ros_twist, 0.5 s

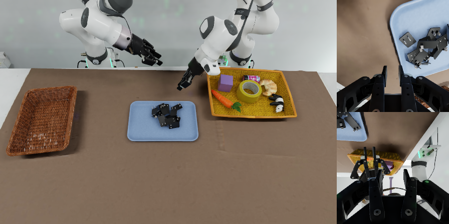R 263 -57 200, -8 76 -64, -99 -11 0, 44. L 329 42 97, 7 -50 -86, 95 -23 21, 25. Camera 1033 -45 868, -58 3 -81, 2 100 2

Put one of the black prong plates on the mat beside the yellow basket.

right_twist: {linear: {x: 0.000, y: 0.000, z: 0.000}, angular: {x: 0.00, y: 0.00, z: 0.00}}
right_gripper: {position: 0.045}
left_twist: {linear: {x: 0.035, y: -0.007, z: 0.006}, angular: {x: 0.44, y: -0.16, z: -0.54}}
left_gripper: {position: 0.024}
